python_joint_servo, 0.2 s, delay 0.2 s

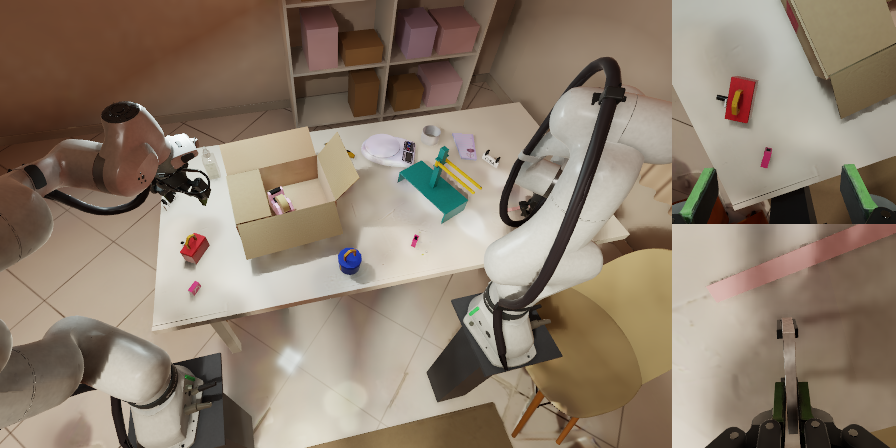R joints -10 6 -32 -156 7 162 -29, 283 -761 50, -1 -2 -100, -32 -95 3, 7. L joints -34 -30 13 -146 8 126 -4, 403 332 315, 16 -5 -99, -34 -94 -1, 85. Camera -306 84 1084, 57 -13 -81, -23 -97 0
right.servo_j([-0.174, 0.111, -0.561, -2.731, 0.129, 2.831, -0.500])
right.gripper.move(0.007)
left.servo_j([-0.586, -0.522, 0.219, -2.546, 0.147, 2.201, -0.077])
left.gripper.move(0.085)

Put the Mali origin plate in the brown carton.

right.servo_j([-0.241, -0.467, -0.552, -2.866, -0.363, 2.423, -0.237])
right.gripper.move(0.000)
left.servo_j([-0.586, -0.522, 0.219, -2.546, 0.147, 2.201, -0.078])
